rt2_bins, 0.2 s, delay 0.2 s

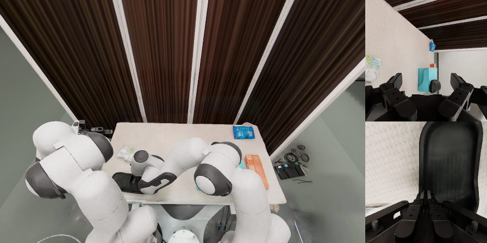R 316 330 41, 5 25 -97, -98 21 0, 3. L 454 476 280, 33 -88 -34, 1 -36 93, 85. Camera -61 52 1060, 65 1 -76, 6 -100 3

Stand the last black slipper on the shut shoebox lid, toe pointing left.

0 127 128 144 128 128 128 254 128 128 128 128 128 128 0
